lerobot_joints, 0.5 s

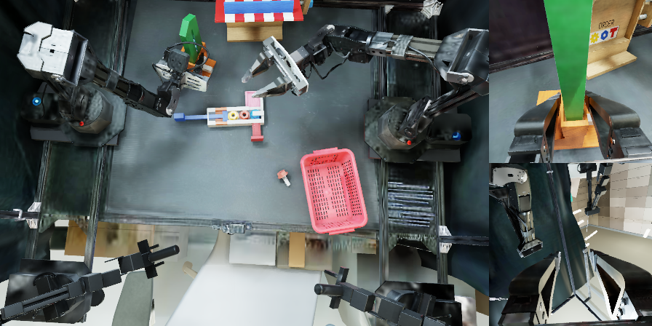R joints -26 -3 33 -78 -63 -114, 3 -18 297, -58 81 -7, -81 -57 12, 38. L joints -4 13 51 -86 -69 28, 180 153 92, 91 -30 -30, -32 -95 -1, 28. Camera -311 -21 1048, 18 1 -98, 6 -100 0
{"right_j1.pos": -26.3, "right_j2.pos": -3.4, "right_j3.pos": 32.8, "right_j4.pos": -78.1, "right_j5.pos": -63.3, "right_j6.pos": -114.3, "right_grip.pos": 64, "left_j1.pos": -4.4, "left_j2.pos": 12.6, "left_j3.pos": 51.3, "left_j4.pos": -86.0, "left_j5.pos": -69.4, "left_j6.pos": 28.3, "left_grip.pos": 47}

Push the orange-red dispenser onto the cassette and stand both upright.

{"right_j1.pos": -10.5, "right_j2.pos": -2.7, "right_j3.pos": 34.7, "right_j4.pos": -47.5, "right_j5.pos": -45.0, "right_j6.pos": -99.7, "right_grip.pos": 64, "left_j1.pos": -4.1, "left_j2.pos": 12.6, "left_j3.pos": 50.9, "left_j4.pos": -86.4, "left_j5.pos": -68.5, "left_j6.pos": 29.5, "left_grip.pos": 25}
